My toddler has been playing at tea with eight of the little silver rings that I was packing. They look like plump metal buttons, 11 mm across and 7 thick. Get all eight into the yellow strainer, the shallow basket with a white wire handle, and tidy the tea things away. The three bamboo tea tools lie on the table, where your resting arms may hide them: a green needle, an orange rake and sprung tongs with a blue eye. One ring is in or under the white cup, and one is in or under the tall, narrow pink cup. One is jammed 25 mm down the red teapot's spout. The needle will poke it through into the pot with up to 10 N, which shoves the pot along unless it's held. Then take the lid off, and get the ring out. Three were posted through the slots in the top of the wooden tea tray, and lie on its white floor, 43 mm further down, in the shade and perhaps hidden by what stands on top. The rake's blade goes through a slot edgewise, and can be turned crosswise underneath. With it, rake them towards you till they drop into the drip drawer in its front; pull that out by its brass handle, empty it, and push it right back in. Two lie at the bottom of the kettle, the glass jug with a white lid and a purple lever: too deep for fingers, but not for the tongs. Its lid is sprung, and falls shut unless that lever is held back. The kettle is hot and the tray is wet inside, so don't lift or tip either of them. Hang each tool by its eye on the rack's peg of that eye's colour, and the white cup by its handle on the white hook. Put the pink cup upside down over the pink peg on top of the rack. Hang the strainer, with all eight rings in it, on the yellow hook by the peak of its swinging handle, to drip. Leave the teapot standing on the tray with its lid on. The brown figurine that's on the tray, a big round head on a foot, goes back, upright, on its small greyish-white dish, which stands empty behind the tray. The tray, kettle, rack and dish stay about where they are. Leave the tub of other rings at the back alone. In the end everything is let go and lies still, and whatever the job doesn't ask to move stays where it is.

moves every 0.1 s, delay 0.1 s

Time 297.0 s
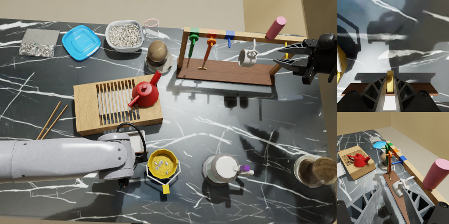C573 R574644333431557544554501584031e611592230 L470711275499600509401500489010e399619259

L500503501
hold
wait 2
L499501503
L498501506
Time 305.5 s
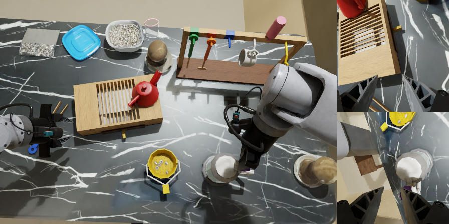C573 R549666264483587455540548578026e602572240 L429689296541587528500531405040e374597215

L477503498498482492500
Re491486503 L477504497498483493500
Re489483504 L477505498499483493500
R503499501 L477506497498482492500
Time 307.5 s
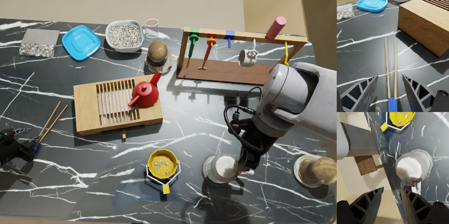C573 R549666264483588455539548578026e591558244 L398706297534571562587501451040e374597211

L499506502500499500500
L500505502
Re494494501 L500505502
Re493494502 L500505502
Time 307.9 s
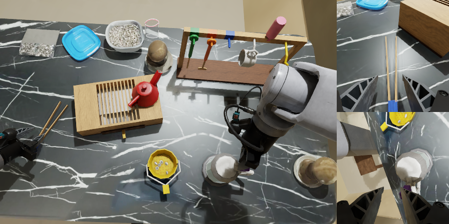C573 R549666264483588455539548578026e590558244 L398708298534571562588500452040e374598213

L499505501
L499503501
hold
hold
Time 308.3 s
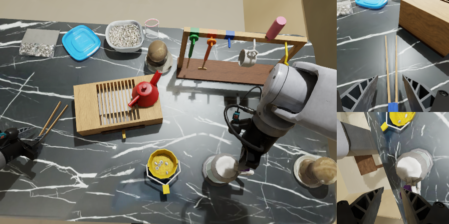C573 R549666264483587455539548578026e589556245 L398709299534571562588500452040e374599215

hold
L501502502500499500500
L503503503
L504503503
L503504503500499500500
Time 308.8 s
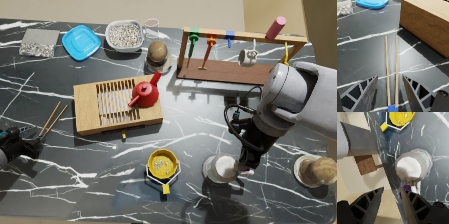C573 R549666264483588455539548578026e589556245 L399710300533571562588500452040e374599216

L502505504
L503504503
L502503504500499499500
L502504505
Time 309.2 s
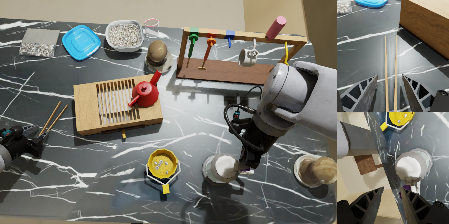C573 R549666264483588455539548578026e589556245 L400711301533571563589500454040e375600218

L502504504
L502504504
L501504504500499500500
L501503502
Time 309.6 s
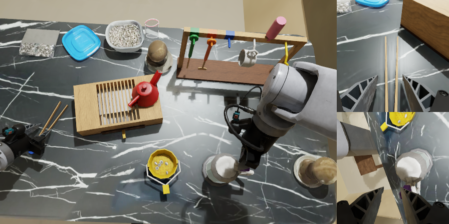C573 R549666264483588455539548578026e589556245 L401713303532571563589500454040e375601220

L500502500
L499503499
L500503500
L500503500
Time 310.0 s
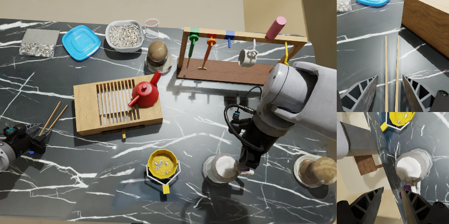C573 R549666264483588455539548578026e589556245 L401714303532571563589500455040e375602221

L500502500
L499503499
L499503499
L500500500
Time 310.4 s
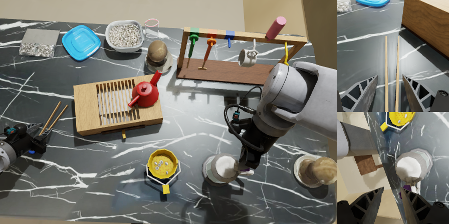C573 R549666264483588455539548578026e589556245 L401714304532570564589500455040e375602221

L500500500500500500500
hold
hold
L500500500500500500472
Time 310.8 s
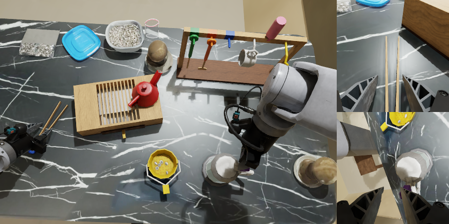C573 R549666264483588455539548578026e589556245 L401714304532570564589500455040e375602222

L500500500500500500472
L500500500500500500484
hold
hold
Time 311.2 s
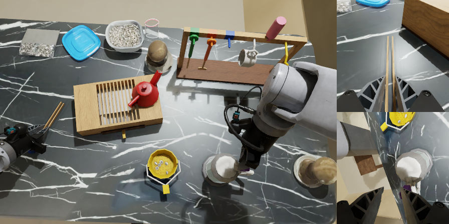C573 R549666264483588455539548578026e589556245 L401714304532570564589500455014e375602221

hold
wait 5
R501507500500500500473 L500485500
R501513501500500500473 L500470500
R501512499499500501488 L499470503
